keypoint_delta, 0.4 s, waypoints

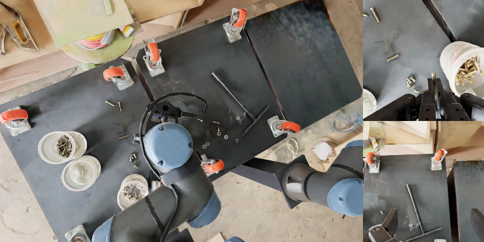R 533 268 168, -24 86 44, 90 3 44, 88. L 50 626 -19, 0 100 0, 99 0 -16, 5. Camera 829, 22 97 7, 98 -22 0

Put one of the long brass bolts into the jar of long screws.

L581522477497500503506500495
